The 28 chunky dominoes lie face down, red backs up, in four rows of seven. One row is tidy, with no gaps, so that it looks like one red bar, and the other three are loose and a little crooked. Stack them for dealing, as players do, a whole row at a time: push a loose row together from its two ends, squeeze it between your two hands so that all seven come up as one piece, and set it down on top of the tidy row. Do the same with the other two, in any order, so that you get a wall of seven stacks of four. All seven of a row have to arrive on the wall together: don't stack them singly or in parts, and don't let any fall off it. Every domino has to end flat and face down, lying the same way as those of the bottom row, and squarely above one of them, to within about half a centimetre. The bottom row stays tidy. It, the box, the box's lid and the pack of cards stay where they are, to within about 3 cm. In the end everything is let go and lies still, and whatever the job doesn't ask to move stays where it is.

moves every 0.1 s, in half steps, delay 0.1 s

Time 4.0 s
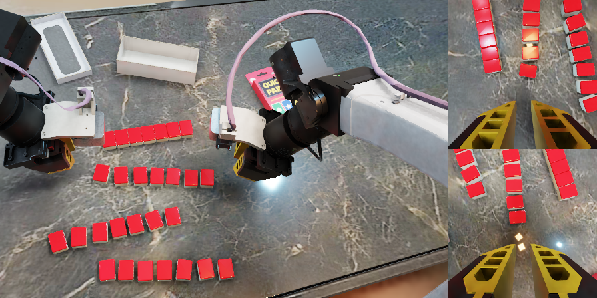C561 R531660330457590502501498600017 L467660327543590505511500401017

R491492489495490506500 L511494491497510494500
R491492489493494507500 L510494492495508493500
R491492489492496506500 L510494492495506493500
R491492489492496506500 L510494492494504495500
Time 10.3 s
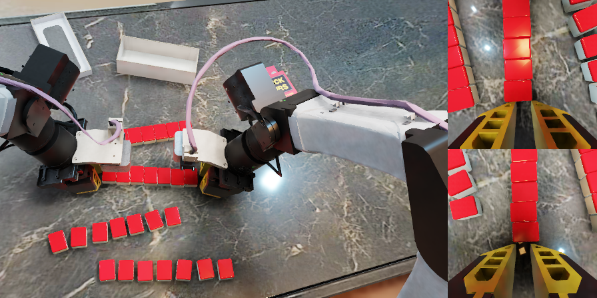C561 R519673327455589497496501600017 L476674325545589501505499400017

R496496499 L500494503
R497496500 L503494503
R497496500 L503494503
L503494503
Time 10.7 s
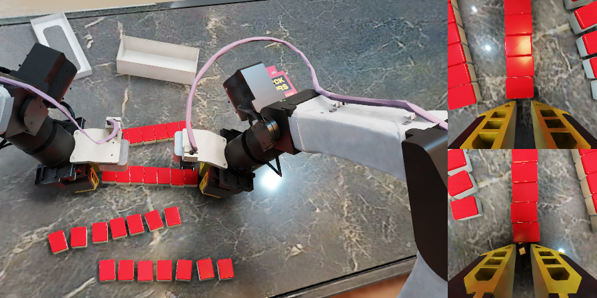C561 R519673327455589497495501600017 L475674325545589501504499400017

L501496501
hold
hold
hold
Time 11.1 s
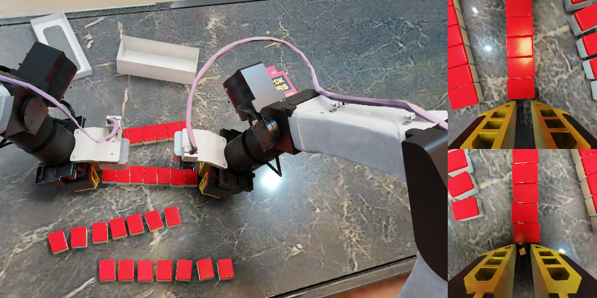C561 R518673327455589497495501600017 L476673325546589501504499400017

R499498504500500500533 L501498501499500499530
R497498506500500500533 L502498504500500500530
R499498507500500500517 L500498506500500500516
R499498507
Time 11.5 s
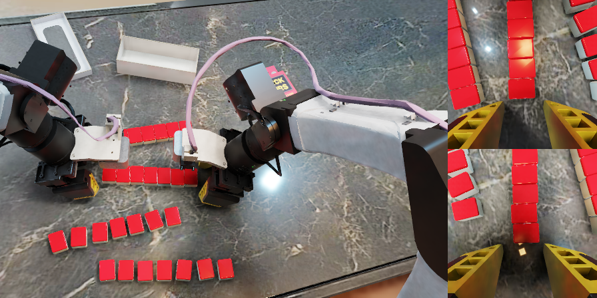C561 R518673328454589497495501600050 L476672326546589502504500400046

R492500503500498508500 L507504498500500492500
R485500502499498513500 L515506498499498486500
R480502501500496518500 L520506499500498482500
R484504497498496514500 L517510496498498485500
